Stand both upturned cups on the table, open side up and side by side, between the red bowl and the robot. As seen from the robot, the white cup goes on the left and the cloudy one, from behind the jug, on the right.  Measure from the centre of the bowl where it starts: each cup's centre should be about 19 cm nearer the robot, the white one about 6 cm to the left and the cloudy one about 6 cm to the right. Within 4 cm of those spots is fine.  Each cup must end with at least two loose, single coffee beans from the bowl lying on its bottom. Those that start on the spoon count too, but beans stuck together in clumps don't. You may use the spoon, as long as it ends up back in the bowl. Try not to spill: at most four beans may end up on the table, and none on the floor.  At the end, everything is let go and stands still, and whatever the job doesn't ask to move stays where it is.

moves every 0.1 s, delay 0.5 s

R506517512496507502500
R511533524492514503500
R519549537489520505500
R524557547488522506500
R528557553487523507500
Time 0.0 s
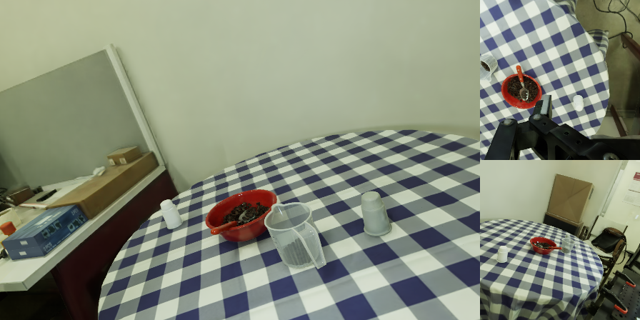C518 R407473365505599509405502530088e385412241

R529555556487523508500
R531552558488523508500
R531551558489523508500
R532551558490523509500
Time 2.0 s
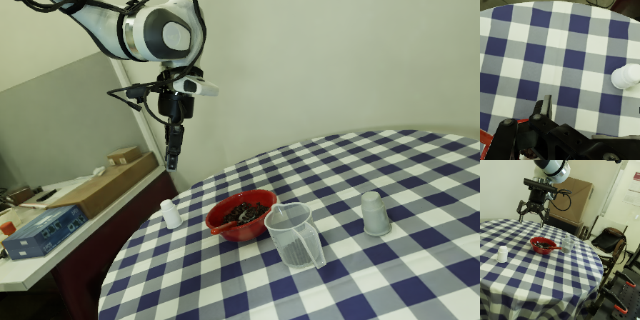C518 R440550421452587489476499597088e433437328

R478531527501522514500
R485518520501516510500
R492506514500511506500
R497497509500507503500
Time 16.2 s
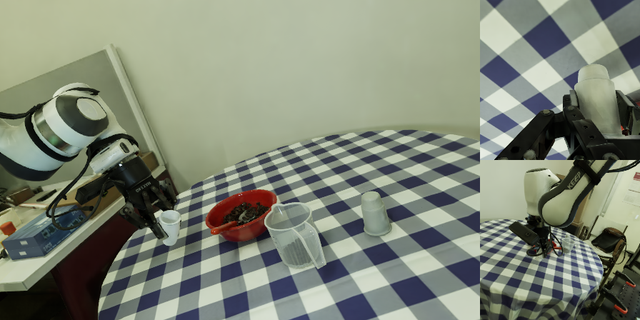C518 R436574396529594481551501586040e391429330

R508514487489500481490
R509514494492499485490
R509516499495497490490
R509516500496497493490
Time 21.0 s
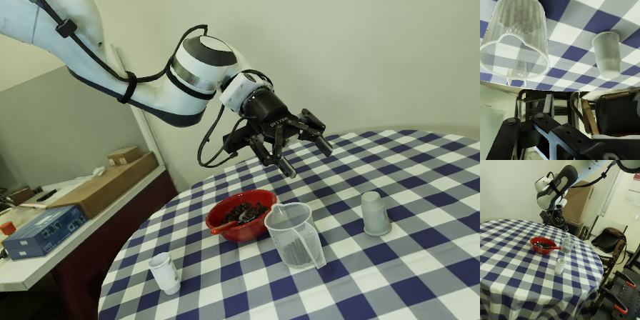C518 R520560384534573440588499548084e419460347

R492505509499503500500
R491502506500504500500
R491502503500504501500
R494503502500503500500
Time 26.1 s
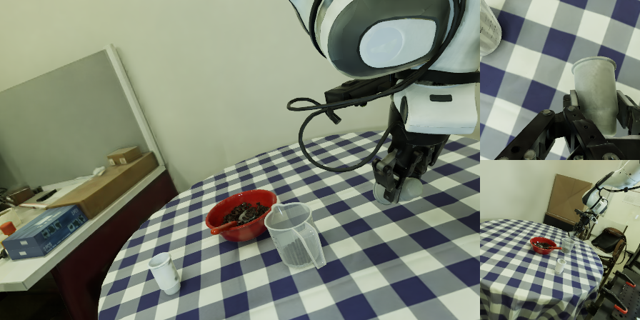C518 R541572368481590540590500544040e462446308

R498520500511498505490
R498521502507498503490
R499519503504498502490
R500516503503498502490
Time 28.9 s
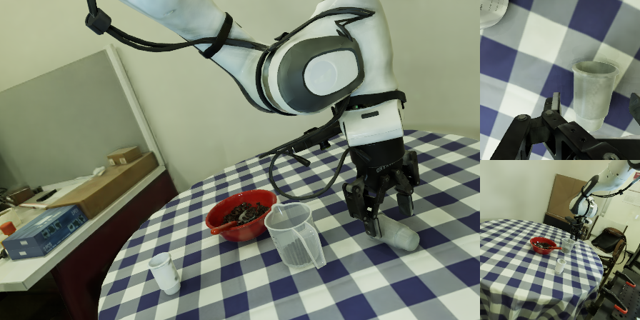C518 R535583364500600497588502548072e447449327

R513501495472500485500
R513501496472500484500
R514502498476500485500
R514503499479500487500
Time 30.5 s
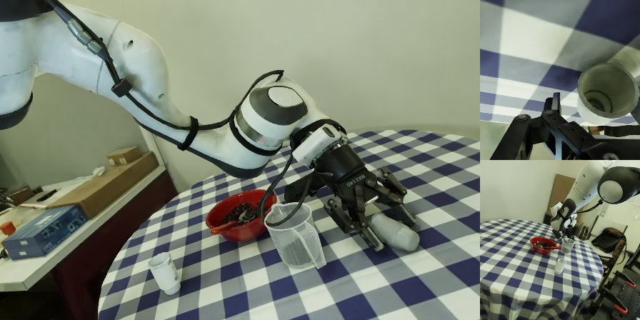C518 R536587360531575441588501547072e428474348

hold
hold
hold
R499499500500500500460
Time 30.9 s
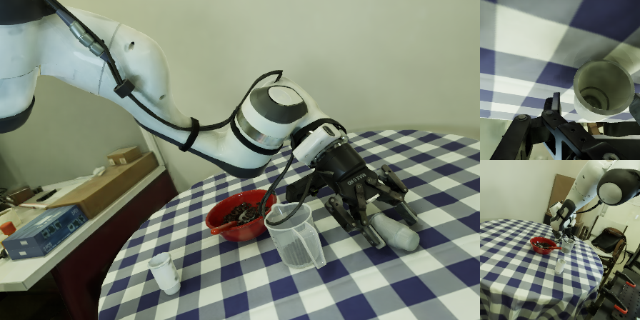C518 R537587360532573440588501547072e428475348

R499499500500500500460
R499499500500500500460
R499499500500500500460
R496482497506501503460
R493465495513502507460
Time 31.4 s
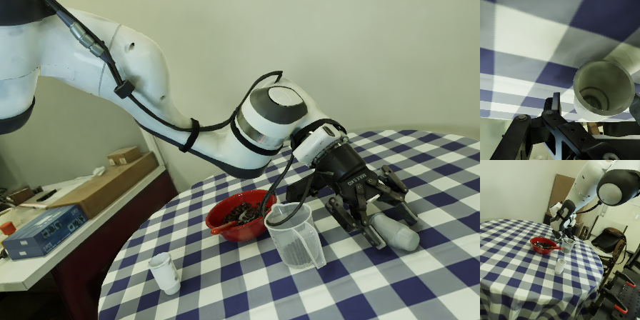C518 R537587360532573440588500547071e428476348

R485452489520502510460
R475446486526502514460
R462447481529502516460
R451452478530502517490
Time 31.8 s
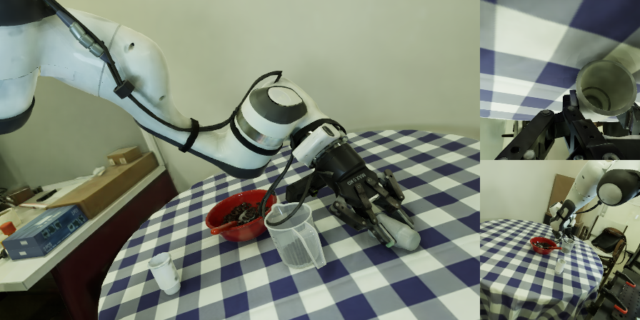C518 R537586360532573440588500547040e428473348

R442458477531501517490
R436463479532501516490
R430468483532500515490
R427470486533500514490
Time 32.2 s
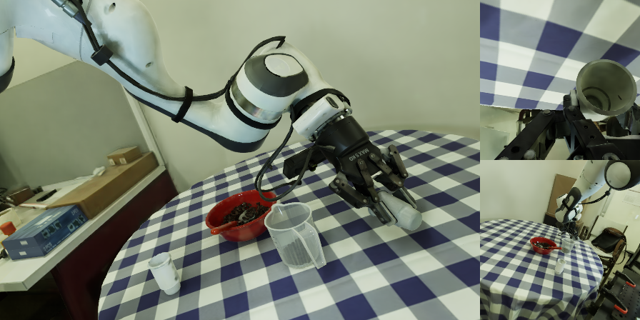C518 R538574358527582449590498544040e427461344

R425473490533500513490
R425475493533500512490
R425479497533501511490
R427481500533501510490
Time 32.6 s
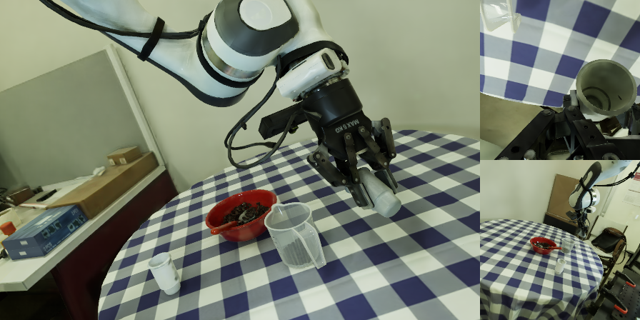C518 R525560349512595472592500540040e425434329

R431486503532501509490
R436490505530501507490
R445495506527502505490
R452499506523502504490
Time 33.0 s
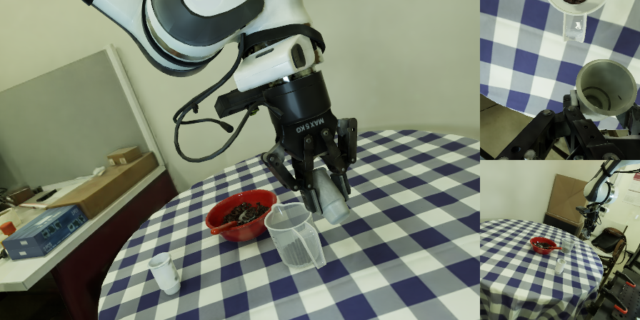C518 R507555346498600498593502537040e423418310

R460503506521502503490
R465506506519502502490
R468511506518503502490
R469514507518503503490
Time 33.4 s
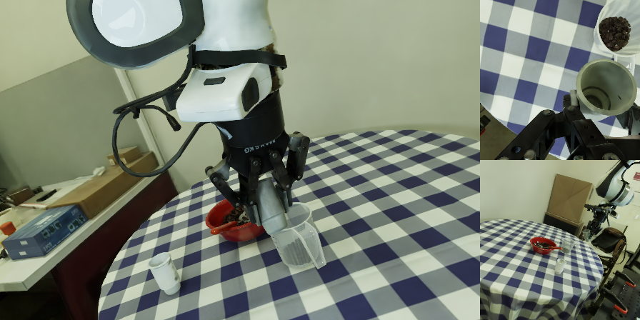C518 R490553348487596523593503536040e421411296

R471520507518502503490
R474527507518502504490
R478534505515502503490
R482539504512502502490
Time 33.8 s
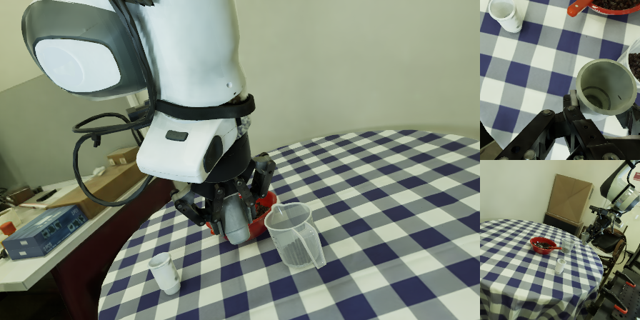C518 R477555352483589543594502534040e419409292

R486548503507502500490
R488555503
R494553501
R498549500e522531538
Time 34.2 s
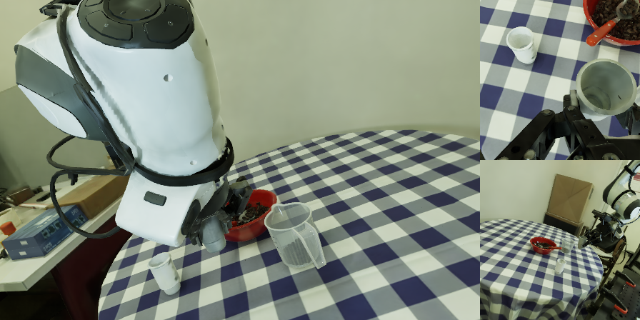C518 R466560357478575562595500532040e421412297

R503540498498501498490e520526528
R505531496
R507523495
R506518494
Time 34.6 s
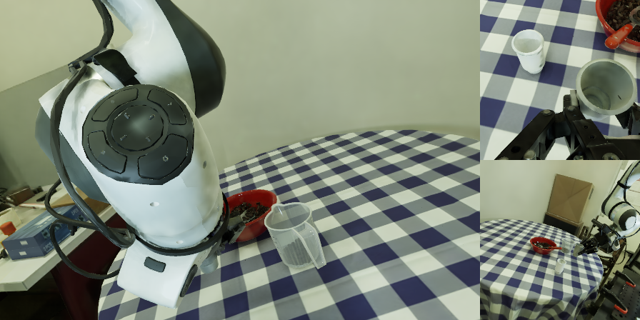C518 R460571359478569568595500531040e426418308

R505513495
R504510494
R503508494
R503506494
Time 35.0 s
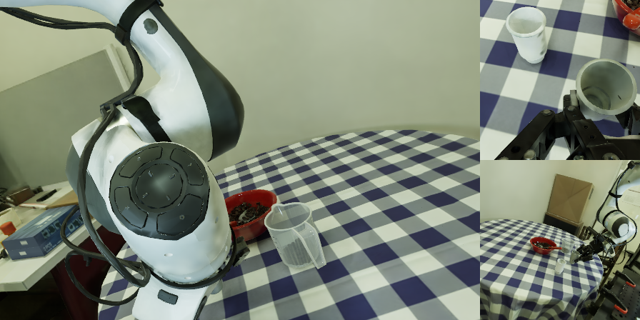C518 R459580360477570568595500532040e429424316

R503506494
R503506494
R503506493
R502505494
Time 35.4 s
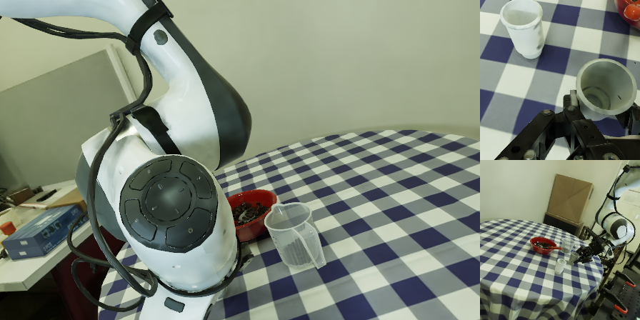C518 R460582360477570568595500532040e431426318

R501503496
R500501498
hold
hold
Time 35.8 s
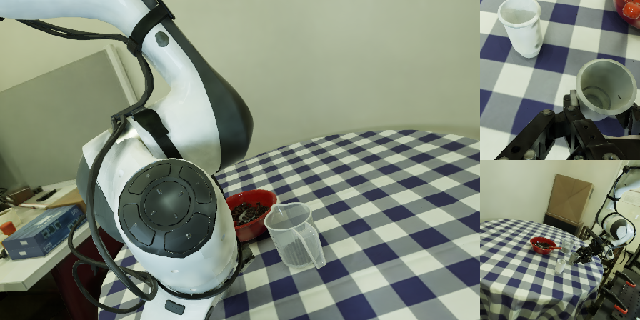C518 R460583360479570568595499531040e431427318

hold
hold
hold
R500498501
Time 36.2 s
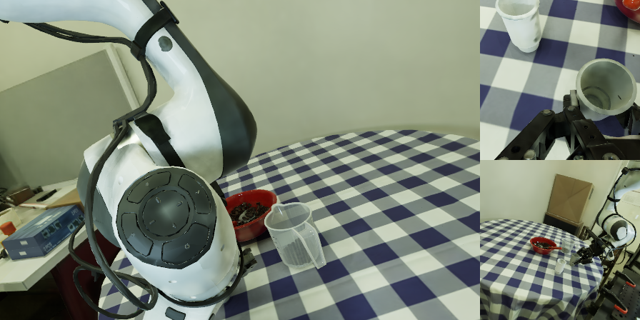C518 R460584359479570568595499531040e432427318

R500498501
R499498501500500500540
R499497501500500500540
R499497501500500500540
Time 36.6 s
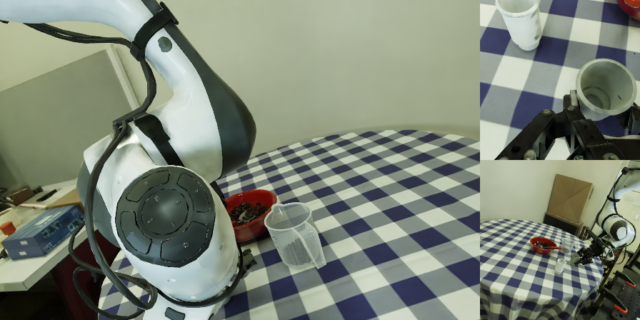C518 R460584359479571567595499531040e432427318

R499497501500500500538
R500474498500500500529
R501452494499500501520
R500436492499503501511
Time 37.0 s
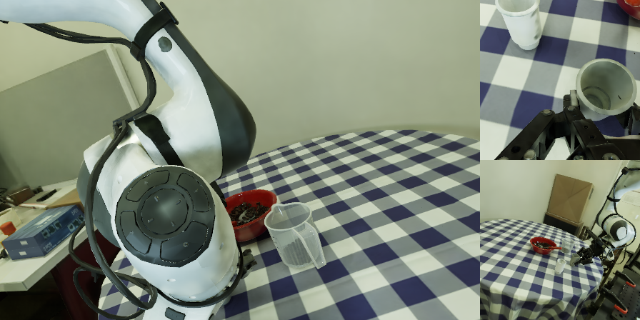C518 R461584358479571567595499531043e432427318

R498426492500506502500
R493435499501514502500
R489448506501520503500
R486464515500524503494
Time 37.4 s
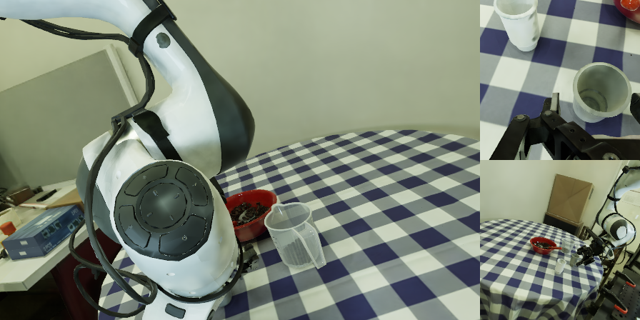C518 R462581359480572567595498531083e430424314

R485477523499525503494
R486489528498524504485
R490497531497523504490
R497507532497523503482
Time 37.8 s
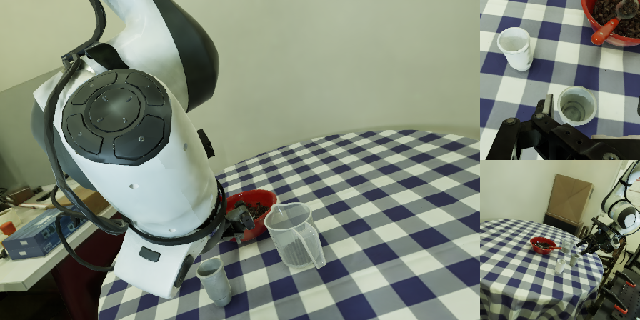C518 R464563359489573568598496520085e422413301

R503514534497523503491
R508524531496521502484
R512534527495518501493
R514531518495512499494
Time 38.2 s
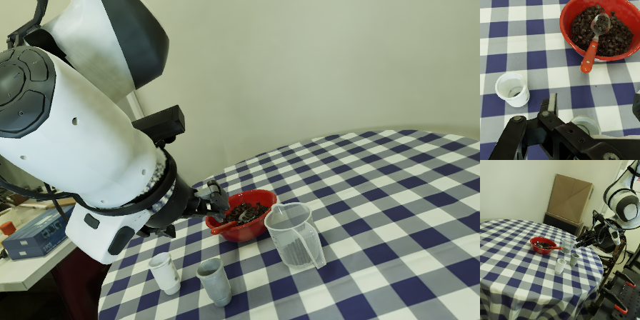C518 R460557367505573568600498495069e416410295

R514525511496506498500
R513517506497502498500
R513510504
R512506504
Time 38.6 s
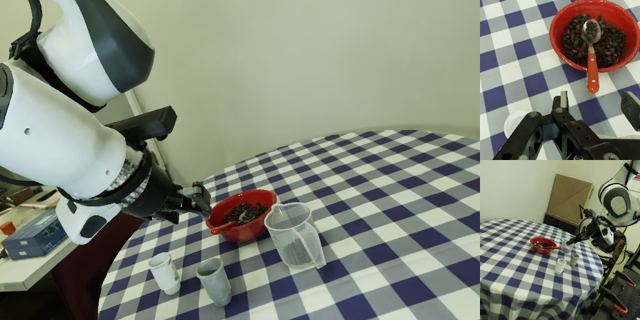C518 R458558374516574565597502474055e413411300

R511505503
R510505502
R508505501
R505504500
